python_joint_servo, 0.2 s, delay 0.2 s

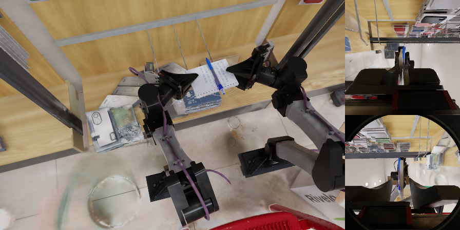R joints -5 60 27 33 -59 90, 271 -49 420, 59 81 0, -1 1 -100, 50. L joints 9 64 29 34 61 -89, 287 69 417, 62 -79 -1, 1 0 100, 9. Camera -81 225 1076, 35 -8 -93, -23 -97 0
right.servo_j([-0.083, 1.041, 0.473, 0.567, -1.024, 1.579])
right.gripper.move(0.050)
left.servo_j([0.161, 1.122, 0.505, 0.596, 1.066, -1.562])
left.gripper.move(0.009)

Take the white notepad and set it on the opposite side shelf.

right.servo_j([-0.074, 1.062, 0.475, 0.573, -1.008, 1.574])
left.gripper.move(0.000)
